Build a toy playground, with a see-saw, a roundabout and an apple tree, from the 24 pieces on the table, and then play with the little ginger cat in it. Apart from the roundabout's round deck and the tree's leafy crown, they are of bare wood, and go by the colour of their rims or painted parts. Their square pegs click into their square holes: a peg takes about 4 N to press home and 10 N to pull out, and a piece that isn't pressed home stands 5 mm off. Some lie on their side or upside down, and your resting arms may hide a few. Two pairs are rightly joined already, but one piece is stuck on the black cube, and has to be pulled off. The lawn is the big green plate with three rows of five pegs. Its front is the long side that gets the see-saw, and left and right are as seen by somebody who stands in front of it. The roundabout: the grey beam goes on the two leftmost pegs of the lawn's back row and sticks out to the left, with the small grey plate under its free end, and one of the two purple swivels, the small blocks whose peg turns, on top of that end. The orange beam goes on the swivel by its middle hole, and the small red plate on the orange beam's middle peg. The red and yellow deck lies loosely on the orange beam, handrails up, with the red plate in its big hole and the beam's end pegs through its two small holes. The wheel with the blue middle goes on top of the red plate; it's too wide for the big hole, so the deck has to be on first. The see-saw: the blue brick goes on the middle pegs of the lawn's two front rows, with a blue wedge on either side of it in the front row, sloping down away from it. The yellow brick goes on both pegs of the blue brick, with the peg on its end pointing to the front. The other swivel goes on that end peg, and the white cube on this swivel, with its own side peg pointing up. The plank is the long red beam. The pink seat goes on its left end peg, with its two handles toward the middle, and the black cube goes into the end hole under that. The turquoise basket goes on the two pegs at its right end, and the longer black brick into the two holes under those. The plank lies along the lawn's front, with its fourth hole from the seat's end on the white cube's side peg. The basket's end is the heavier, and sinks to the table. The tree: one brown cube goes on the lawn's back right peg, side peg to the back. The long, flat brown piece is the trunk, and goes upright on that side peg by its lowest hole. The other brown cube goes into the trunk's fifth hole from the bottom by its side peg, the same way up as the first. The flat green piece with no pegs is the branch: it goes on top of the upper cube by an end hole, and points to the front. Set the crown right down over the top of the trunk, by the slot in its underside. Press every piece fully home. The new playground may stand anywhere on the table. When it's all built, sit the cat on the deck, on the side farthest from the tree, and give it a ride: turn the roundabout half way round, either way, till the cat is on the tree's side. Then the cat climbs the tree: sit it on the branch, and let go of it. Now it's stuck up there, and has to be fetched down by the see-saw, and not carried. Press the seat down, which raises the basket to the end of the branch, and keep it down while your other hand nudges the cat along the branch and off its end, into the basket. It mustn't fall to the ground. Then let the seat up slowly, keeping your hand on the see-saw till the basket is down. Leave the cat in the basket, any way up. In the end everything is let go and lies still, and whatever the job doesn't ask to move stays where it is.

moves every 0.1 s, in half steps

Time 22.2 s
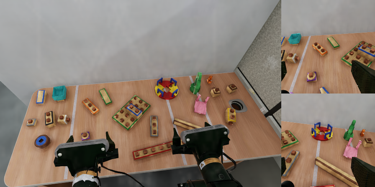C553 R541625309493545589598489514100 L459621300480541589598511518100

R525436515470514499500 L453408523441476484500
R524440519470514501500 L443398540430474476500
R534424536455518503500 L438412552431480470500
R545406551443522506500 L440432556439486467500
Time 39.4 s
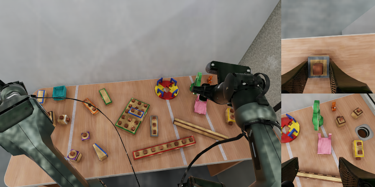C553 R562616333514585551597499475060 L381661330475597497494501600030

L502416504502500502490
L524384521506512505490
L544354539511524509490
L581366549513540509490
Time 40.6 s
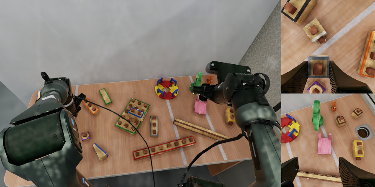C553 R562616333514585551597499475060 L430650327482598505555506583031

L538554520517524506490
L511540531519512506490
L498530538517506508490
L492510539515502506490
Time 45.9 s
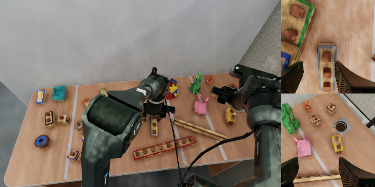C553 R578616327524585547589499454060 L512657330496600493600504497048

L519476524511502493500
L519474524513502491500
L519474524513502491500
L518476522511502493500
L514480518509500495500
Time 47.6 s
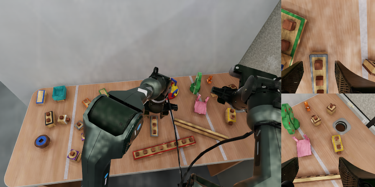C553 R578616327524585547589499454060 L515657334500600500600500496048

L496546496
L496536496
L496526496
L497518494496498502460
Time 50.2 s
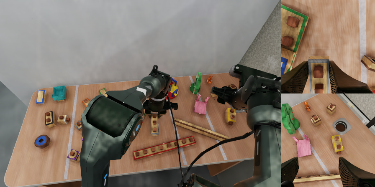C553 R578616327524585547589499454060 L514651334501600500600499496031

L409368542525524495490
L377396543522530500490
L353440536513536505490
L342470529507538509490
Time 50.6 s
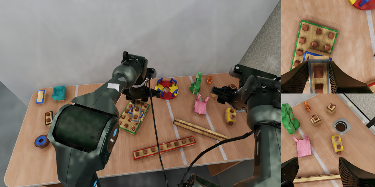C553 R578616327524585547589499454060 L495638341503600508598498482031

L337498516501540512490
L340508509499540512490
L344516495497542510490
L344520487495542510490
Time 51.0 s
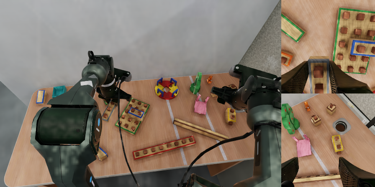C553 R578616327524585547589499454060 L469642342501600504593501464031

L346526471495542508490
L347526461493542505490
L366526457496538504490
L386524457496534504490
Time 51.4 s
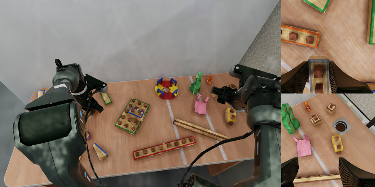C553 R578616327524585547589499454060 L445648335501600499585499447031

L419524467500524504490
L444524478500516502490
L465516488502510502490
L474508495502506504490
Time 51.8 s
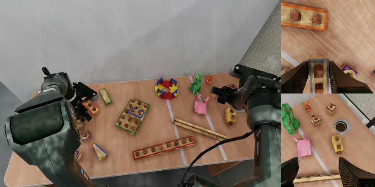C553 R578616327524585547589499454060 L437653331502600498581497441031

L484498498504506504490
L490492501504504504490
L490490501
L490490499
L492490499
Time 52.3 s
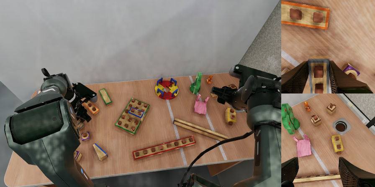C553 R578616327524585547589499454060 L437654331502600499580498441031

L492490499
L492492499
L494492499
L496492502
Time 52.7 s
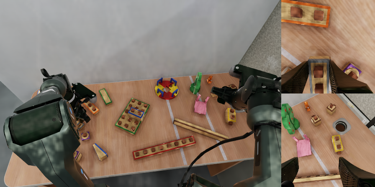C553 R578616327524585547589499454060 L436654331500600499580499440031

L498492502
L500494502
L500496502
hold
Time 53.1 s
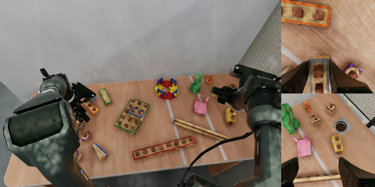C553 R578616327524585547589499454060 L436653331500600499580500439031

hold
L506490499
L512480497
L511482489
L512488481
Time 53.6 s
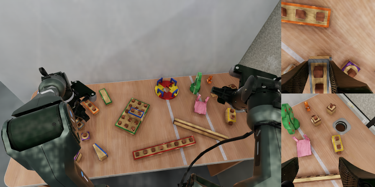C553 R578616327524585547589499454060 L436650331499600502579502439031

L506504481
L500516482
L496518485
L495516489
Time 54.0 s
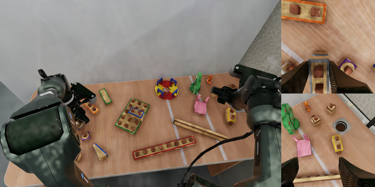C553 R578616327524585547589499454060 L436651328500600500580501439031

L497514494
L500512496
L502512496
L502510496
L502510496
L502510496
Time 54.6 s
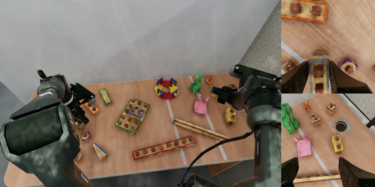C553 R578616327524585547589499454060 L436651328500600501580501439031

L502510496
L502508496
L500504498
hold
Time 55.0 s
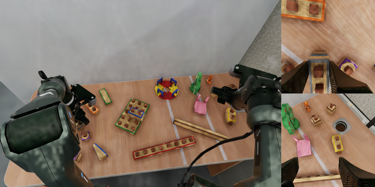C553 R578616327524585547589499454060 L436652328500600500580500439031

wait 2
L496502498
L492504495500502498490
L492506495
L494506497
L500506500
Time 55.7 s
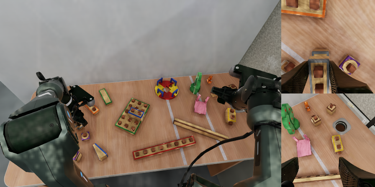C553 R578616327524585547589499454060 L434653327500600499579500438031

L502504500
hold
hold
hold
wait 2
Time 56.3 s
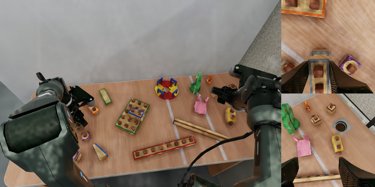C553 R578616327524585547589499454060 L434653327500600499579499438031

L502500502
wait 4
L500500502
L500504500
hold
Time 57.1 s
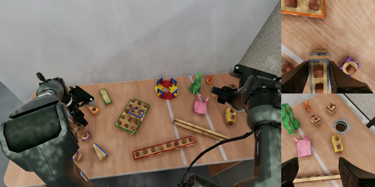C553 R578616327524585547589499454060 L435654327501600500579499439031

L500504500
L502506498
L502506496
L503508494496500500490
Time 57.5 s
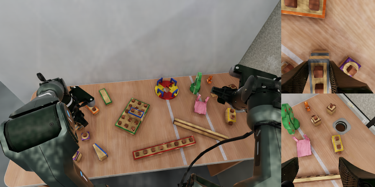C553 R578616327524585547589499454060 L435654327501600500579499439031

L505510494
L505508494
L502504496
L500502496
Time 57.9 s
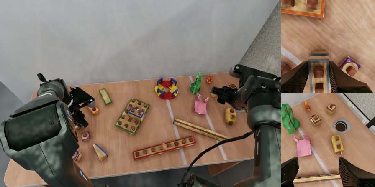C553 R578616327524585547589499454060 L435655326501600499579498439031

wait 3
L500508496
L502516498
L502522496
L502526496498498500490
L503524494
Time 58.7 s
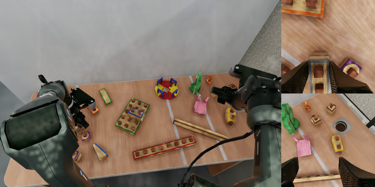C553 R578616327524585547589499454060 L435656326501600499579499439031

L503518494
L502516496
L500516498
L500506500500498500490
L500496502502498502490
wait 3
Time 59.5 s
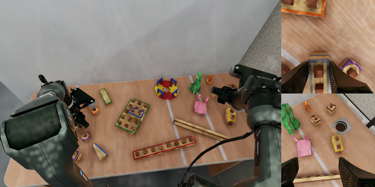C553 R578616327524585547589499454060 L435656326501600500580499440031

hold
hold
L500500500
L498500498509500495490
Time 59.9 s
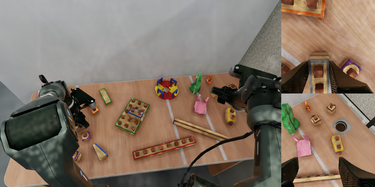C553 R578616327524585547589499454060 L435657326500600500580500440031

L496498496515500488490
L496498496522500482490
L496496496524500481490
L496496496524500481490
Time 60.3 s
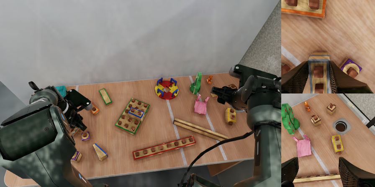C553 R578616327524585547589499454060 L434656326508599511580500440031

L496498496522500482490
L498498498515500488490
L500500500509500493490
hold
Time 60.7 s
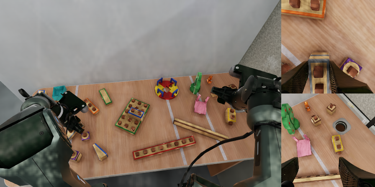C553 R578616327524585547589499454060 L434656325514597519580500440031

hold
hold
hold
hold
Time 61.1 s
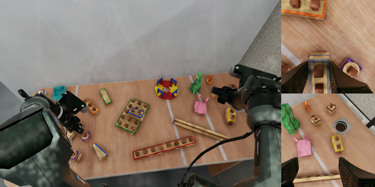C553 R578616327524585547589499454060 L434656325515597519580500440031

hold
hold
hold
L500500500500500500520
L500500500500500500520
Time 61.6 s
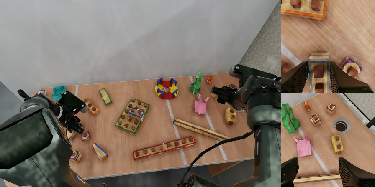C553 R578616327524585547589499454060 L434656325515597520580500441039

L500500500500500500517
hold
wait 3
L498484496
L495468493
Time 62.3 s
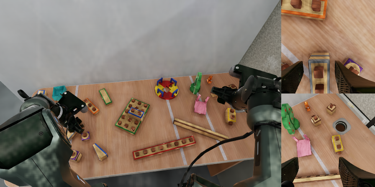C553 R578616327524585547589499454060 L434655325515597520580500440048

L493460489496482498500
L487458489494464495500
L485464488491440489500
L483472488490424485500
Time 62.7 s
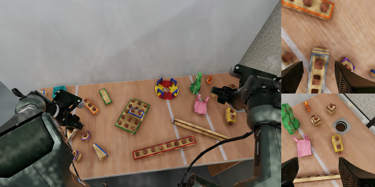C553 R578616327524585547589499454060 L433651324515597519591494459048

L483476488488414483500
L483480490488410483500
L485482490488410483500
L485484490488410483500
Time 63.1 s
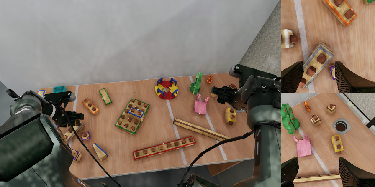C553 R578616327524585547589499454060 L431649322516597519598482508048

L485484490488410483506
L485484490488410483506
L485484490488410485500
L485486490490410485500
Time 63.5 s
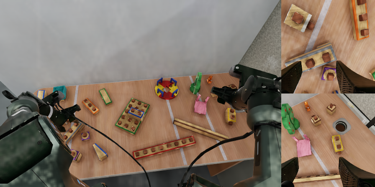C553 R578616327524585547589499454060 L430649321516597519579476556052

L485486490490410485500
L485488490488410483500
L489488491488410483500
L489488489488410481500
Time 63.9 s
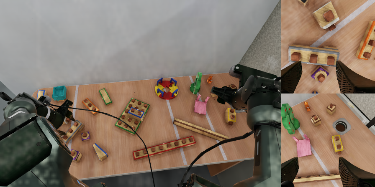C553 R578616327524585547589499454060 L428648319516597519540476589052

L489488491488408483500
L489488491488408483500
L489488493488408483500
L489490491488410483500
